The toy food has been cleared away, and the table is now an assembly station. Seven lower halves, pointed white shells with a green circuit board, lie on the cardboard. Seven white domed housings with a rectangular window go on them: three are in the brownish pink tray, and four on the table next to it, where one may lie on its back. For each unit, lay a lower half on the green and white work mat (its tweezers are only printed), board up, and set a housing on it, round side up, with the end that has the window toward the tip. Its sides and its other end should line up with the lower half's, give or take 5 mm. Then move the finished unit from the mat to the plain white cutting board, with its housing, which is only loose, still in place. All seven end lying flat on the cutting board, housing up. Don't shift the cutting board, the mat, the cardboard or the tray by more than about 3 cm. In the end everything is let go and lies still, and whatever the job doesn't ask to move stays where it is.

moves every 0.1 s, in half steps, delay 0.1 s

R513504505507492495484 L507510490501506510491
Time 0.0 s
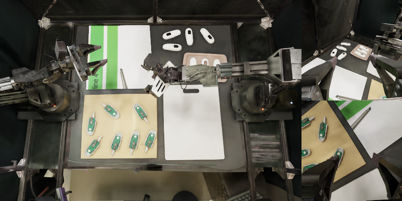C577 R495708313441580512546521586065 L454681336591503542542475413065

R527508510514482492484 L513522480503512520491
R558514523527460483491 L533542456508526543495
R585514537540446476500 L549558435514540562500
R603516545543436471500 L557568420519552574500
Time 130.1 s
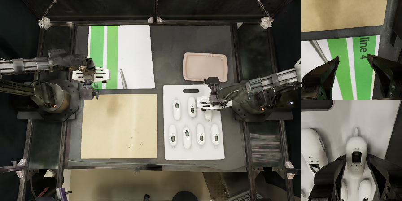C577 R566744294501600500600499504039 L437726323500600498400500498056

R500458500500502500510
R498414499
R494422499
R491448500
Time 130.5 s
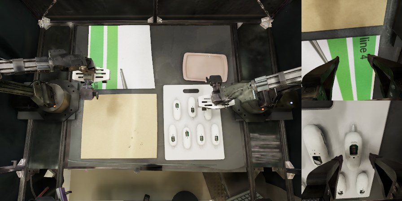C577 R567736294502600500600498504051 L437726323500600498400500498056

R481458485506500501500
R471450470511500501500
R449412434523498503507
R434380407535498503507
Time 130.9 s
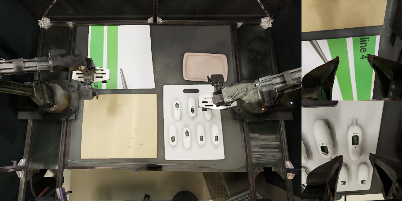C577 R565730293503600503600497502051 L437726323500600498400500498056

R426360389542496502500
R427354387544496503500
R441382411535498503500
R456414438525498504500
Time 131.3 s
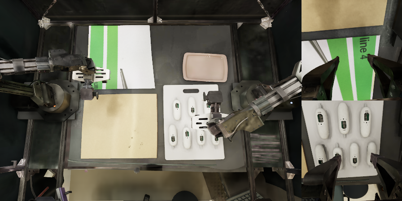C577 R553706274503596529600496503057 L437726323500600498400500498056

R474452468512500504500
R487474486
R492484493
R494486494
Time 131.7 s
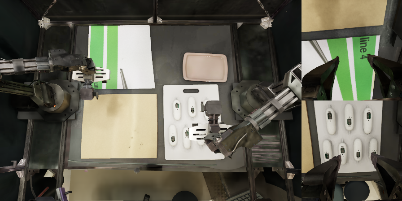C577 R549700268503593536600495504057 L437726323500600498400500498056

R494488494
R494490494
R497492494
R499496497
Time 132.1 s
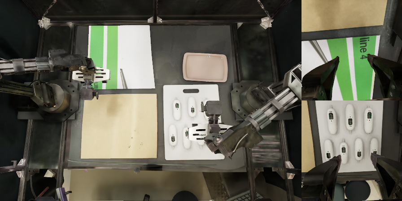C577 R548699268502593536600497503057 L437726323500600498400500498056

hold
hold
hold
hold
